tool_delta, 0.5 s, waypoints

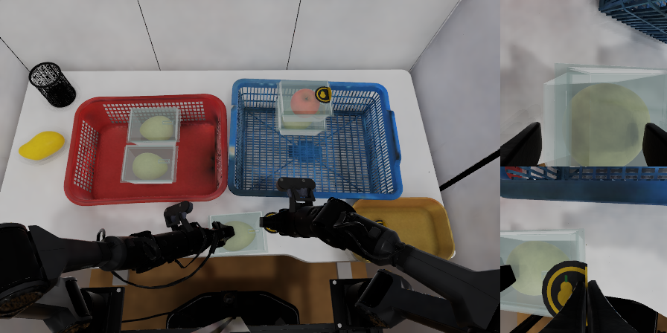R 90 764 189, -31 92 24, 95 30 8, 1. L -51 838 174, 60 74 31, 76 -65 7, 69. Camera 902, 3 92 39, 100 -3 0

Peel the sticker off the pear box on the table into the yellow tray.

R499577479493492500499 L499496500502499500499
